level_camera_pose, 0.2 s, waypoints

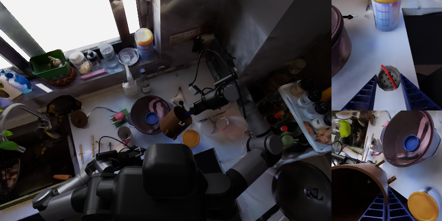R 103 965 326, -74 67 -11, 54 68 50, 5. L -76 1185 162, 78 56 28, 35 -2 -94, 44. Camera 1263, 1 94 34, 100 -2 0
R526741332426567489554568550005 L481796291578556528535498406044

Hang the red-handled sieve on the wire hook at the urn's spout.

R525737327434575495537539584000 L488779303586548517520499402014
